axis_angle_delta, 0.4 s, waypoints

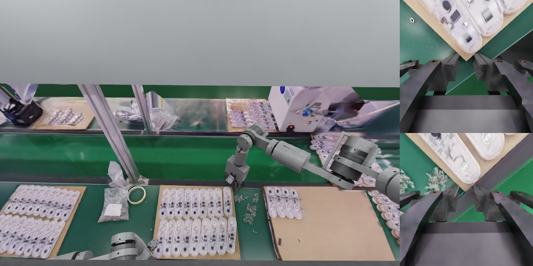R 537 -155 26, -2 1 -100, 70 71 -1, 24. L 232 200 22, 2 0 -100, -69 -72 -1, 26. Base. Camera 108 0 918, 66 1 -75, 0 -100 -1

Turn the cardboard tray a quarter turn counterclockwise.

right position: 0.0 0.7 -0.5; rotation: -0.37 -0.14 0.92 0.9; gripper: 2.0
left position: 0.1 -0.6 -0.4; rotation: 0.37 0.66 0.66 1.0; gripper: 2.2
base: 0.0 0.0 0.0
